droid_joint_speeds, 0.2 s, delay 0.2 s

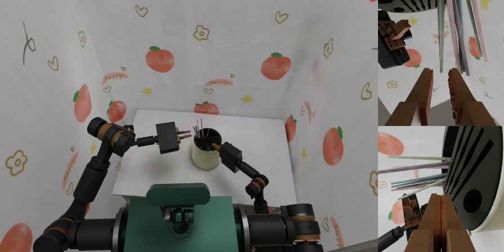R joints 98 -102 62 129 12 -64 -105, 419 -158 221, 74 65 -18, -13 -13 -98, 0. L joints -42 119 -102 100 -130 80 -13, 458 -30 276, 18 -98 -1, 96 17 22, 12. Camera -144 -33 1207, 57 0 -82, -2 -100 -2

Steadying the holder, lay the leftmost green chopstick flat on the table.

[-0.05, 0.01, 0.01, -0.02, 0.02, 0.07, -0.04, 1.00, -0.01, 0.03, -0.03, -0.02, -0.03, -0.03, -0.01, 0.84]
